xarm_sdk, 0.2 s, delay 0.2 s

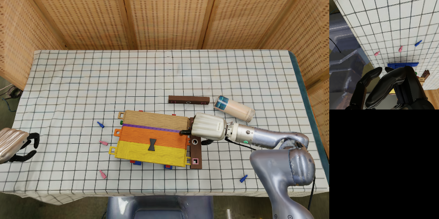R 371 -128 160, -41 37 -83, 29 92 27, 78, tips -28 86 125, -38 149 137, -40 85 90, -52 87 72, -66 87 59. L 319 406 203, -7 -49 -87, 99 -17 1, 6, tips 13 99 102, 38 109 132, 33 85 81, 45 87 64, 61 89 53. Camera 204 -32 850, 37 1 -93, 1 -100 -1
right.set_servo_cartesian([371.1, -128.2, 160.0, 162.0, -28.8, 171.3])
right.set_gripper_position(628)
right.move_thumb(-27.6, 86.4, 125.5)
right.move_index(-38.2, 149.3, 137.0)
right.move_middle(-40.3, 85.2, 89.6)
right.move_ring(-51.6, 86.5, 72.3)
right.move_little(-66.0, 87.0, 59.2)
left.set_servo_cartesian([318.5, 405.6, 202.7, 179.3, 29.6, 80.1])
left.set_gripper_position(50)
left.move_thumb(12.8, 98.6, 102.3)
left.move_index(38.1, 108.7, 131.6)
left.move_middle(33.1, 85.0, 81.5)
left.move_ring(44.6, 86.8, 64.1)
left.move_little(60.6, 88.6, 53.3)

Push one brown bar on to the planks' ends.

right.set_servo_cartesian([372.5, -112.5, 160.8, 161.9, -28.7, 171.5])
right.set_gripper_position(687)
right.move_thumb(-27.6, 86.6, 125.3)
right.move_index(-38.4, 148.4, 137.1)
left.set_servo_cartesian([318.8, 405.7, 202.8, 179.4, 29.6, 80.1])
left.set_gripper_position(33)
left.move_thumb(12.9, 98.4, 102.7)
left.move_index(38.2, 109.3, 131.8)
left.move_ring(44.5, 86.8, 64.0)
